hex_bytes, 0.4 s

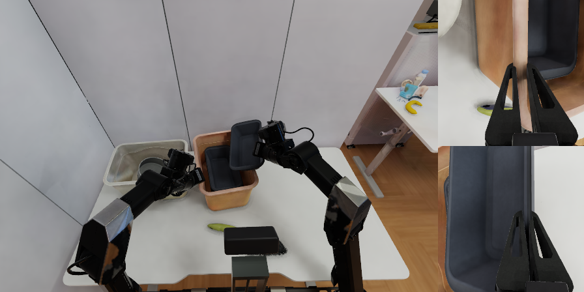R 141 567 517, -15 65 74, 95 30 -7, 7. L -94 637 435, 36 75 55, 85 -51 15, 12. Camera 815, -2 72 69, 100 3 0

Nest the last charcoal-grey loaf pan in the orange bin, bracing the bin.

6DB69F8668BD7616A6FFF800800800800800800FFF
